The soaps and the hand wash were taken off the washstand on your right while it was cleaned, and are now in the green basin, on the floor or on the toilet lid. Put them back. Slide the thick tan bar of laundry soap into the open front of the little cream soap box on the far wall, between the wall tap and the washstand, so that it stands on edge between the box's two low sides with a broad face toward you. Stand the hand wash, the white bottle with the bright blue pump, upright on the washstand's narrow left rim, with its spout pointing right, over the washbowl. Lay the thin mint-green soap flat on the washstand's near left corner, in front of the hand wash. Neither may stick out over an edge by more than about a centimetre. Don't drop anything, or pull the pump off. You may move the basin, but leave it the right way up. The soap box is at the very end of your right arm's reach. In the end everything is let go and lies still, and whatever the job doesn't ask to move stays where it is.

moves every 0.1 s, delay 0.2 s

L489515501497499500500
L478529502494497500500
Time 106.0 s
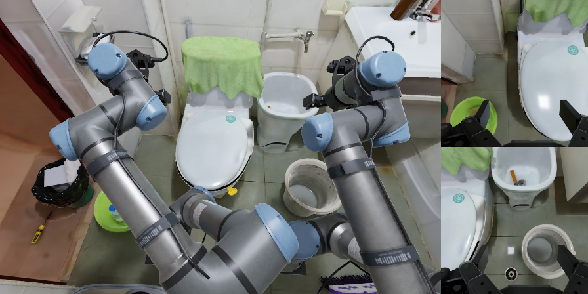C556 R586641386502588548600501493087 L443642393503587548600499495088

L463549503491496500500
L456557503490495500500
L451565502489495499500
L451565501489494499500
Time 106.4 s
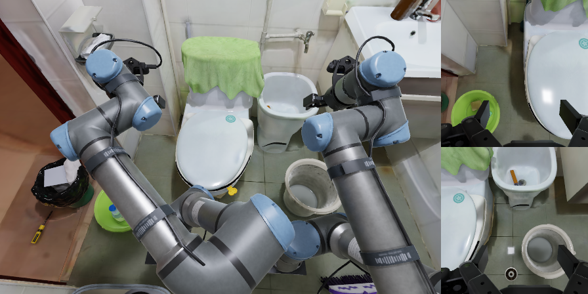C556 R586641386502588548600501493087 L430659394501592539600498500088

L451565499489495499500
L451565499489495499500
L451566497490495499500
L451566497491495499500
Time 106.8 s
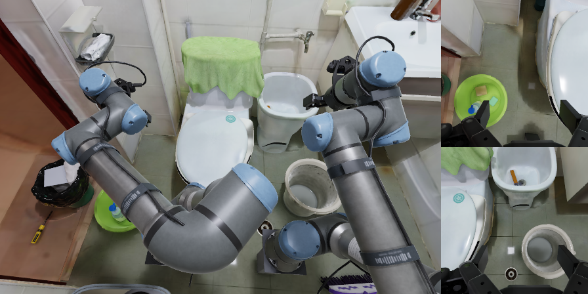C556 R586641386502588548600501493087 L414680393501596528600497506088

L451566495491495499500
L452566495491495499500
L453567494492495499500
L453567493493495499500
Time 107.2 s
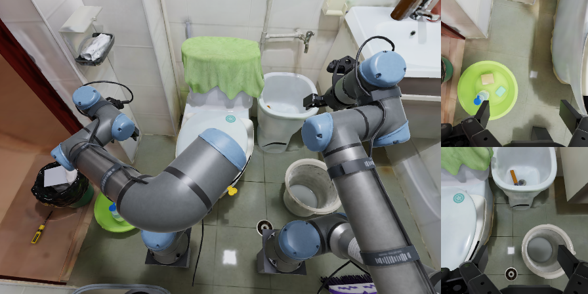C556 R586641386502588548600501493087 L395706391501599515599497514088

L453567493493495499500
L454567492493495499500
L456568492494496500500
L456568492495496500500
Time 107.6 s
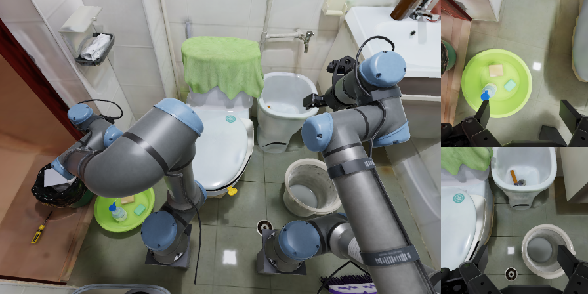C556 R586641386502588548600501493087 L380728388502600508598497519088

L458569492496496501500
L460571492496496500500
L467571493497497501500
L472569494497497501500
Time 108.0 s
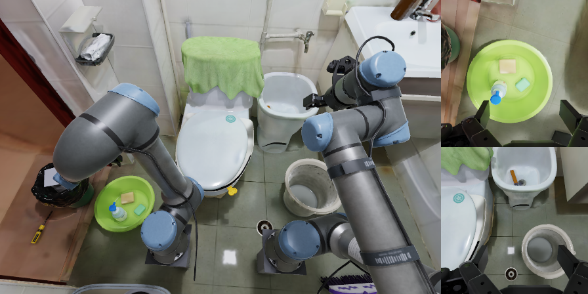C556 R586641386502588548600501493087 L365753385501600502597499524088

L484563496
L492558498
L499535500
L499516500
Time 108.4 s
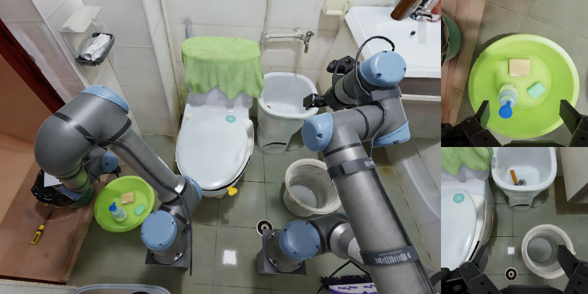C556 R586641386502588548600501493087 L358776383500600500596500527088

hold
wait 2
L500517498
L501534496
L503558494500501499500
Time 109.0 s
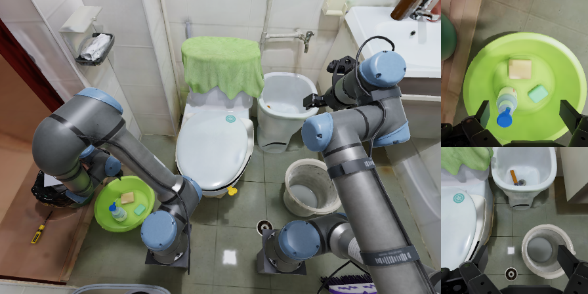C556 R586641386502588548600501493087 L358783383500600500596500527088

L504568493
L504573493
L504571493500501500500
L503563494
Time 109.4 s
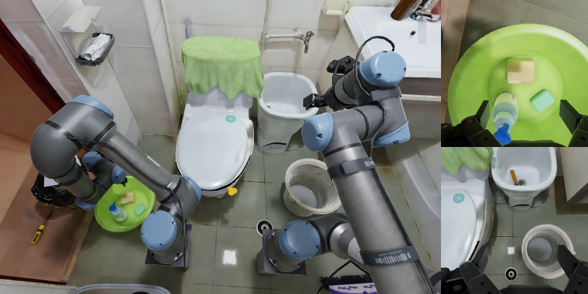C556 R586641386502588548600501493087 L359803381501600500597499526088

L503556496
L501545498
L501540499
L500523500
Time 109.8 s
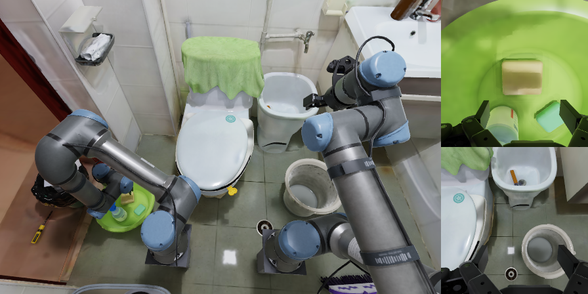C556 R586641386502588548600501493087 L360824379501600500597499525088

L501510500
hold
hold
L501509499
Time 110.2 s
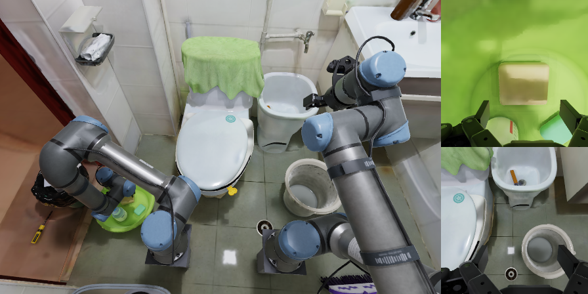C556 R586641386502588548600501493087 L360830379501600500597499525088

L502518499
L502525499
L501524499
L500520499
L500516499
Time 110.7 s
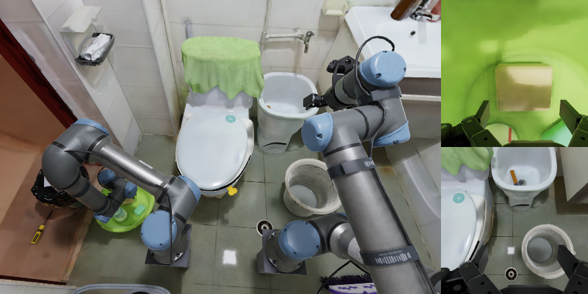C556 R586641386502588548600501493087 L360837379501600500597499525088

L500512500
L500510500
L500506500
L500502500
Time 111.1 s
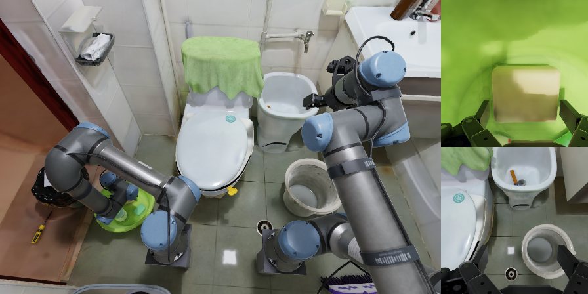C556 R586641386502588548600501493087 L360842379501600500597499525088

hold
hold
L500500500500500501460
L500500500500500501460
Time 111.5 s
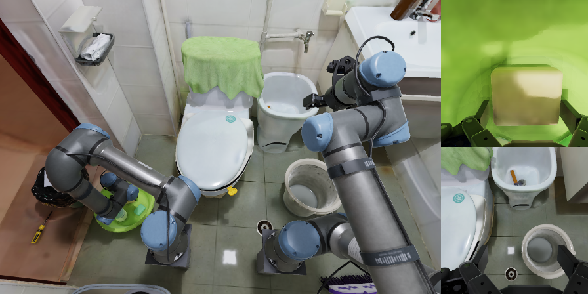C556 R586641386502588548600501493087 L360842379501600500597499525088

L501500500500500500460
L502500499500500499460
L502501499500500499460
L501500499500500500460
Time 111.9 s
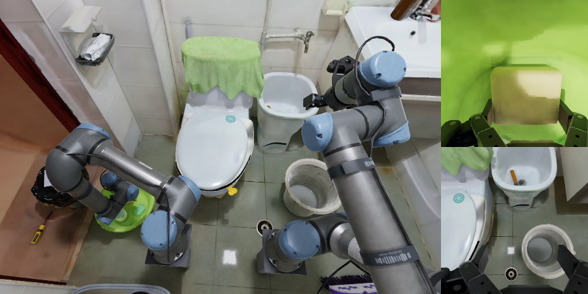C556 R586641386502588548600501493087 L360842379500600500597500525077

hold
hold
hold
hold
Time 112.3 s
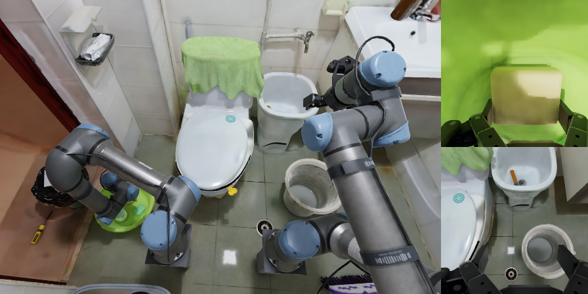C556 R586641386502588548600501493087 L360842379500600500597500525077

R489493507498499506500 L501482500
R479486514496498512500 L500464500500499499490
R465476524494497520500 L501438504501503503490
R460472528493497524500 L502428508503506508490
R454469532492497527500 L507421515507512515490
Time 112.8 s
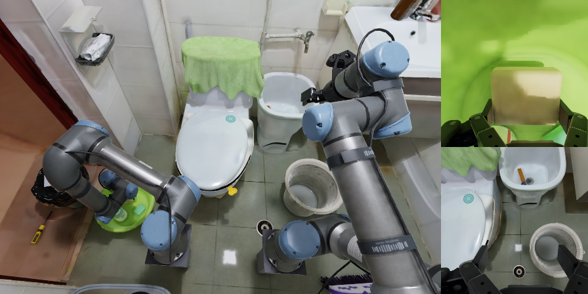C556 R580636390491589544599513495087 L361832379500600500597500526077

R453471534491496528500 L509421520509515519490
R453477533491496527500 L513421525510519523490
R455482532492496525500 L514421526511520526490
R461495526494497518500 L517423527512520527490
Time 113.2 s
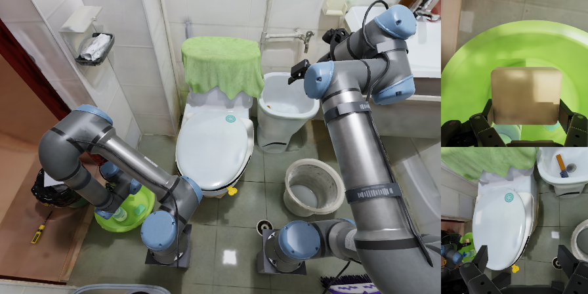C556 R562626402458585533589545496087 L364803385479597511598520509077

R466505523496497513500 L518423528512520527490
R475516515498499506500 L520423529511521528490
R481522511 L521423528511521529490
R490516504 L523424527511520529490
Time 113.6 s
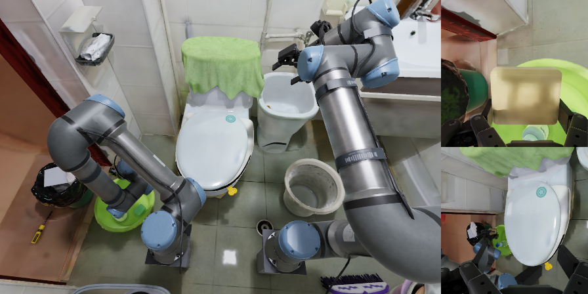C556 R549626410442578525579561495087 L370776395453582532585553490077

R496507502 L524424526512519529490
L526423526512519529490
L528424524512519530490
L531425523512518531490
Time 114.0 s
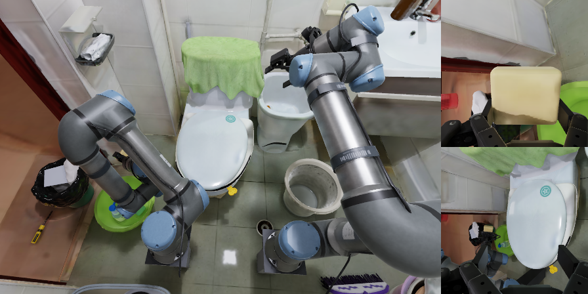C556 R547630411442578525579561495087 L378748405437555555555581482077

L532426521513517532490
L536427519513516532490
L537428517513515533490
L540430514514514533490
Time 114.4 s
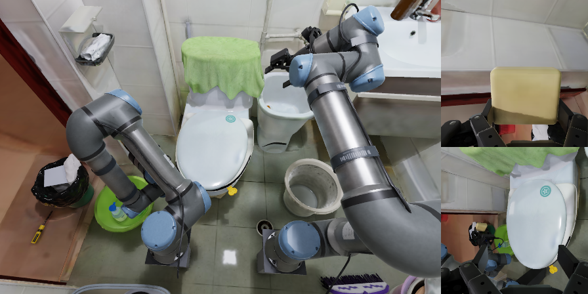C556 R547630411442578526579561495087 L389721413436519575515598487077

L541432511515513534490
L545435507516512534490
L547436505516511534490
L549439502517510534490
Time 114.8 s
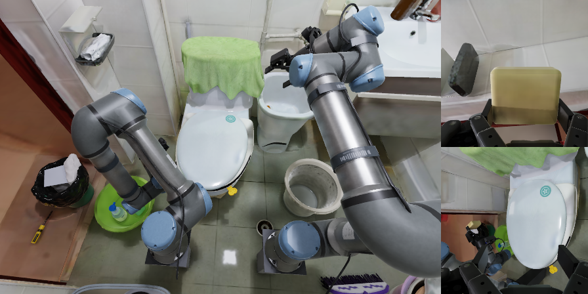C556 R547630411442578526579561495087 L406693418452476585466594508077

L550441501517509534490
L553445499519508534490
L555446498519507533490
L559450496521506532490
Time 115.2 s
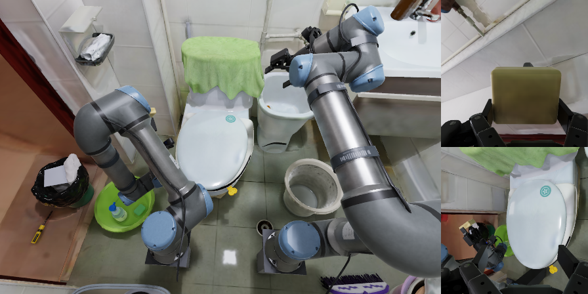C556 R547630411442578526579561495087 L422674419476447581436572527077

L561452494522505532490
L566457493524504531490
L568459492525503530490
L574464490526502527490
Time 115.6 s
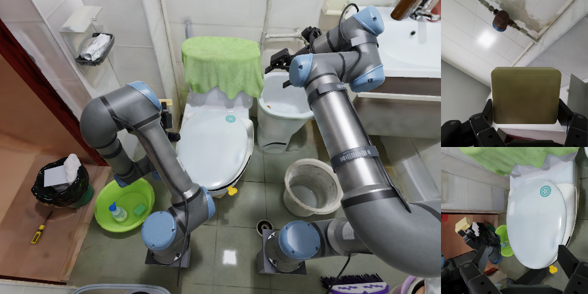C556 R547630411442578526579561495087 L443657418508424565417531546077

L576467489527501525490
L579474488528500521490
L580478487528499518490
L581483486528498514490
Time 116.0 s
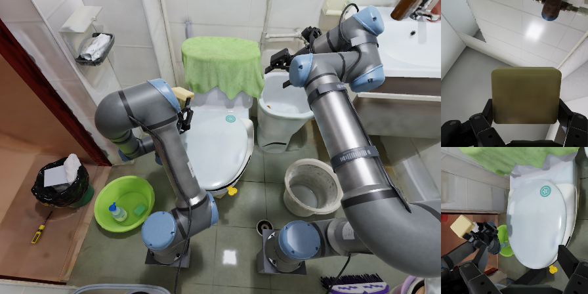C556 R547630411442578526579561495087 L470645416536415539414487550077

L581485485528497511490
L581488485528497508490
L581490484527497507490
L578492484525496505490
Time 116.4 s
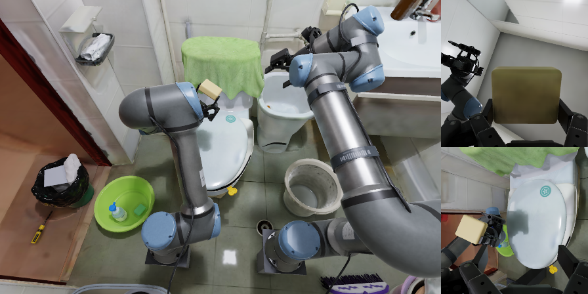C556 R547630411442578526579561495087 L500640411550414510418457537077

L575493484524496504490
L566495487521496502490
L559496488519497502490
L547497490515497501490
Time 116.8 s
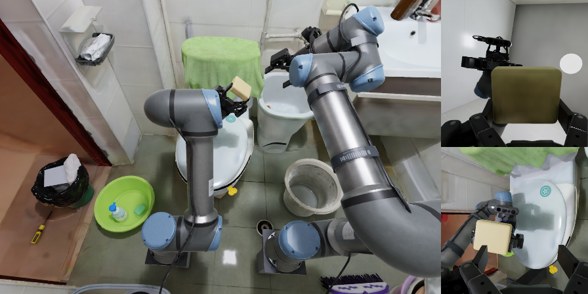C556 R547630411442578526579561495087 L527637407555418486420443518077

L541497490513498501490
L523499495508499500490
L510500498504500500490
hold
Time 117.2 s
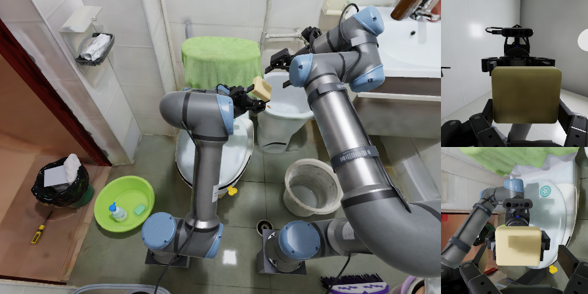C556 R547630411442578526579561495087 L542636404557422474420440506077

hold
hold
R497508502
R494516505
R490521506
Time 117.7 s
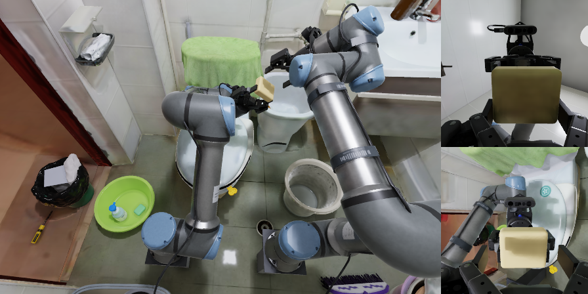C556 R547630411442578526579561495087 L542636404557422474420440505077

R488519507
R489515505
R491512505
R494509503
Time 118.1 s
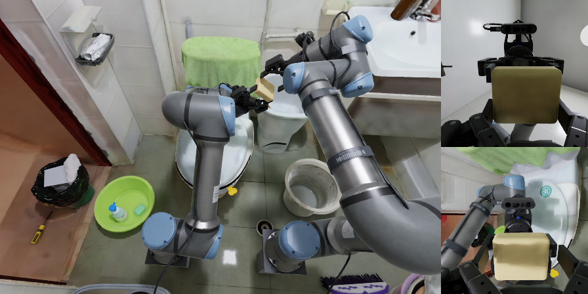C556 R543638413442578526579561495087 L542636404557422474420440505077

R495507503
R497504501
R498502501
hold
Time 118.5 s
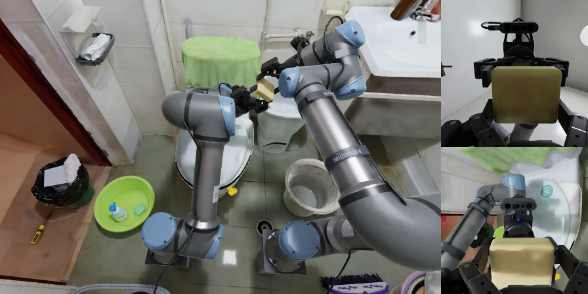C556 R541640414442578526579561495087 L542636404557422474420440505077

hold
hold
R500500500501500499460
R500499500501500499460
R500499499500500500460
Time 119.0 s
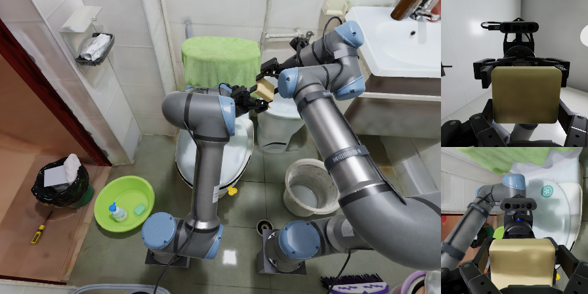C556 R541640414443578526579560495087 L542636404557422474420440505077

R501500499500500500460
R501500499500500500460
R500500499500500500460
hold
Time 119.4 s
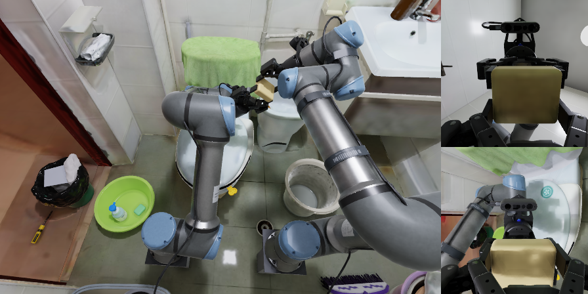C556 R541640414443578526580560495077 L543636404557422473420440505077

hold
R501500499 L500499500499500500514
R501499499 L500500500500500500511
L499500500500500500511
L499500500500500500508
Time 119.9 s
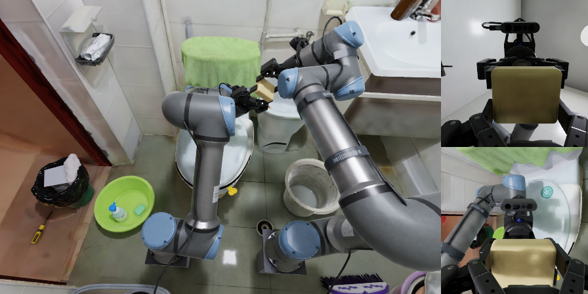C556 R541640414443578526580560495077 L543636404557422474420440506079

R507489496 L491515504
R513480492 L482528509501500499500
R527471499504501499490 L464540519495496503500
R535471508507502497490 L452541526488493507500
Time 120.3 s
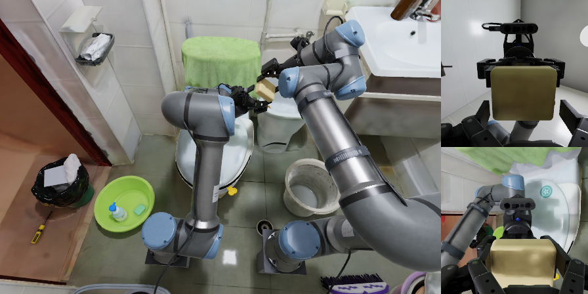C556 R544636412443578526580560495077 L538642406557422474420440505087

R544474524512504495490 L443534530477487512500
R546480532514505494490 L444523529473485512500
R547484540517506493490 L445515527469482512500
R547486541517506492490 L447513525469482511500
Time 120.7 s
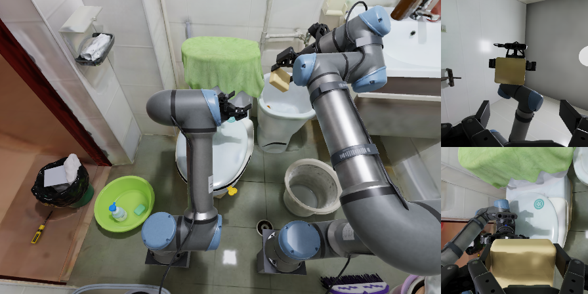C556 R559627421449576540583556500077 L518654416568427506427433511087

R545489542517505491490 L447514522468481509500
R546490543516505491490 L447515520468481507500
R544491544516505491490 L447518518468481504500
R545491544516506492490 L446521516468482502500
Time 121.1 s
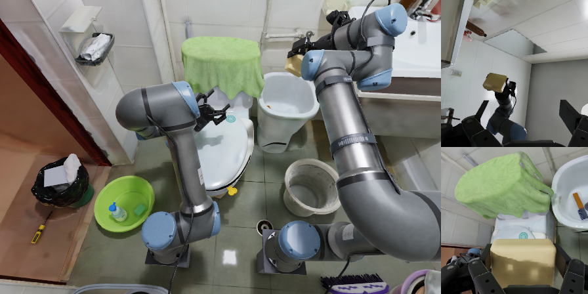C556 R573623435458571557588548505077 L500659423568442544429433521087

R544492544516506491490 L446527514467482499500
R545492544516506491490 L445531512467481498500
R544493545516506491490 L446537509468481496500
R545493545517506491490 L445540508469481494500
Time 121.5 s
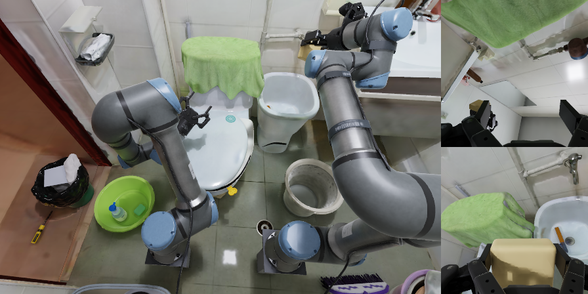C556 R590620454471559575593536507077 L478670428550471581420447530087

R544493545517506491490 L444546505469480493500
R544493544516506490490 L443550504469480493500
R544493545516506490490 L442555499470481493500
R544493545516506490490 L443556498471482493500
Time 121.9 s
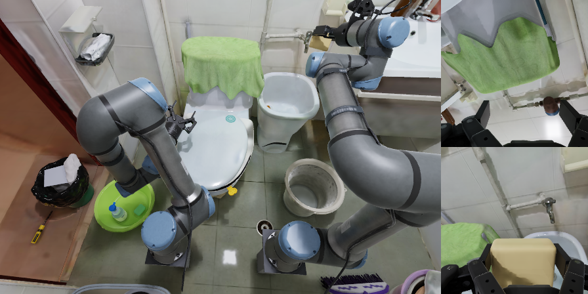C556 R604618468482546587596526507077 L459684430529498596410465526087

R544494545517506490490 L444558494472482493500
R543495545517507490490 L445558492472483494500
R542495546517507491490 L446559489473485494500
R541495547516507491490 L446557488473486495500
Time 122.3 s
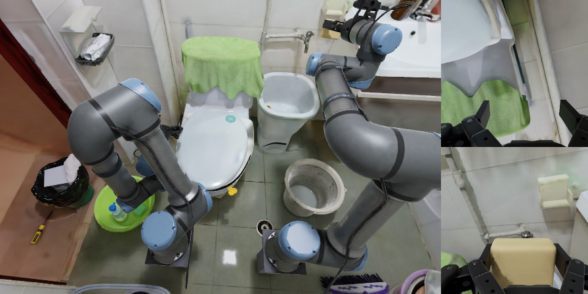C556 R621615487495525597599512502077 L436708427506535593402484513087

R537496546515506492490 L446557485474486495500
R533497544513506492490 L446556484474487495500
R526498541511505494490 L445556481473488494500
R522499539508504495490 L446554480472488494500
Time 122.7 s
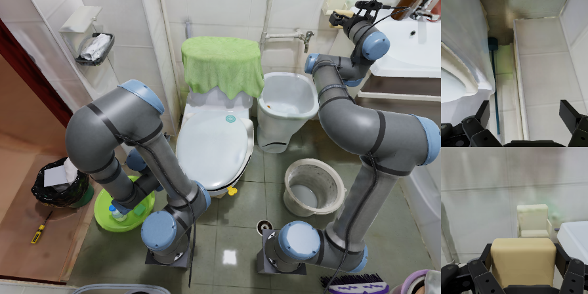C556 R633613504504507600600503496077 L416730421496565576400495499087

R514499535505502497490 L445553477471489494500
R509500532 L445552475470489493500
R504502527 L444551472469490492500
R501502524 L444550470468490491500
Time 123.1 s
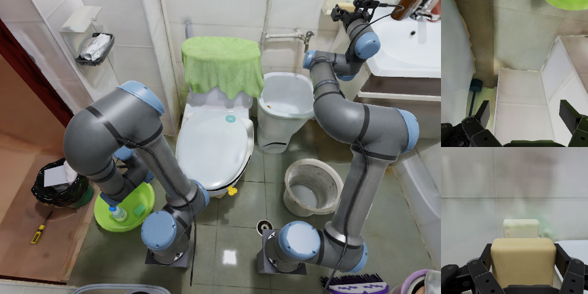C556 R637613516507500600600500493077 L399747413494586551401501487087

R500502514 L445548467467491491500
R500501506 L445547466467491491500
L446546464466492491500
L446545462466492490500
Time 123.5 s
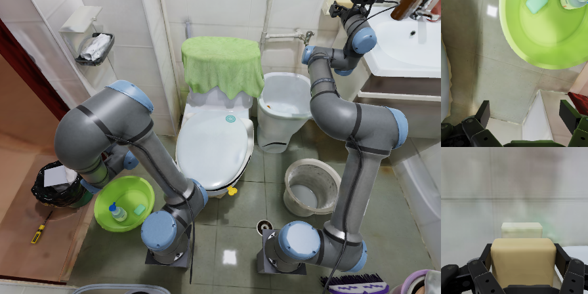C556 R637613522507500600600500493077 L379765400502599512404505473087

L448545459466492490500
L449545458466492490500
L455545458468493491500
L460544458470494492500
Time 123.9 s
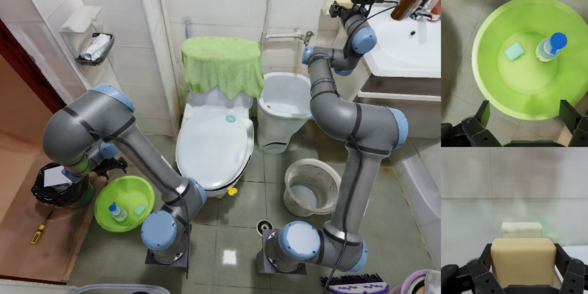C556 R637613522507500600600500493077 L361781385517594471408505461087

L473542460478496494500
L481540464483497496500
L497534471492499498500
L505530477497499499500
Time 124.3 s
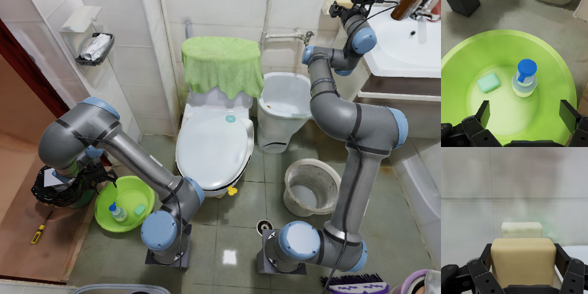C556 R637613522507500600600500493077 L350797370528579445411500455087

L508518487
L504508494
hold
hold
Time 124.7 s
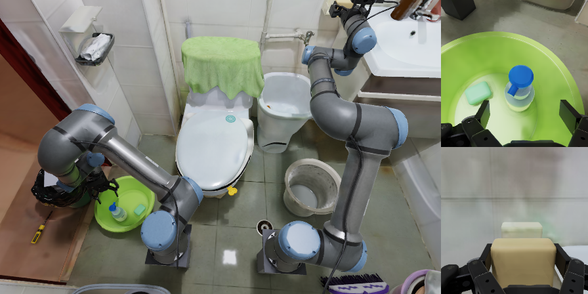C556 R638613522507500600600500493077 L351804364529577443411500454087

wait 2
R502502506 L504507495500500500485
R504503512 L507513489499500500485
R506504520 L509521482499500500485
R507504523 L509523481
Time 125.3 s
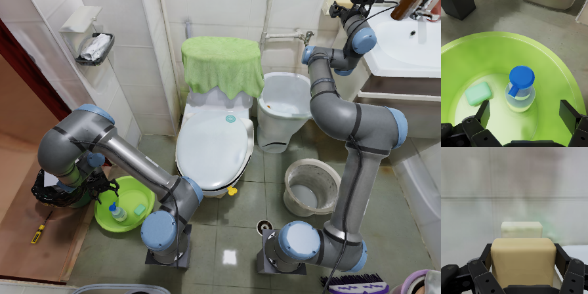C556 R638614524507501600600500493077 L352806363529577443411500454073

R506503524 L509522482
R504502523 L508519485
R502500521 L506515488
R500500521 L505513491
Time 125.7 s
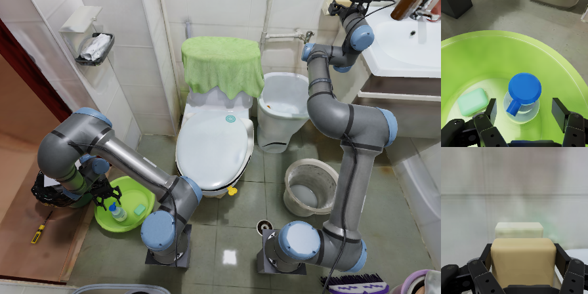C556 R640615532507501600600500493077 L355813357529577443411500454072

R500499518 L504509493
R500499516 L503507494
R501500512 L502504497
R500500510 L501503499
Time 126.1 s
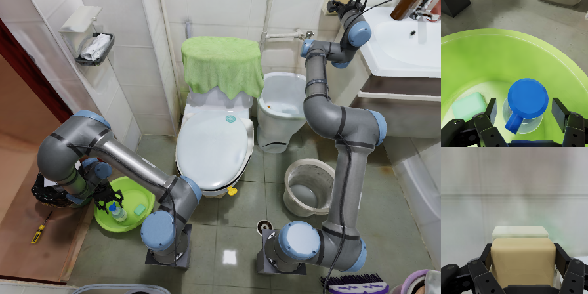C556 R640616539507501600600500493077 L357817354529577443411500454072

R500500508
R500500507
R500500505
R499500503
